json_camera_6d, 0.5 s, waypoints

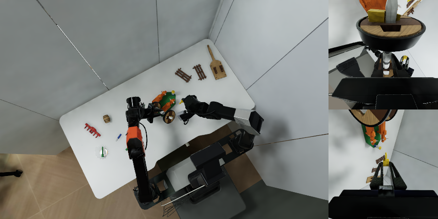R 110 -48 1251, -44 -30 85, -54 -66 -52, 14. L -18 16 1317, 86 -8 50, 13 -91 -38, 20. Camera 1462, 0 -22 -98
{"right": {"position": [0.110, -0.048, 1.251], "rotation": [-0.716, 0.685, -0.130, -0.541, -0.663, -0.518], "gripper": 0.014}, "left": {"position": [-0.018, 0.016, 1.317], "rotation": [-0.491, -0.395, 0.776, 0.132, -0.915, -0.381], "gripper": 0.020}}

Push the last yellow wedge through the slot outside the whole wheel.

{"right": {"position": [0.081, -0.010, 1.238], "rotation": [-0.342, 0.922, 0.183, -0.757, -0.155, -0.635], "gripper": 0.000}, "left": {"position": [-0.019, 0.016, 1.316], "rotation": [-0.491, -0.395, 0.777, 0.132, -0.915, -0.382], "gripper": 0.000}}
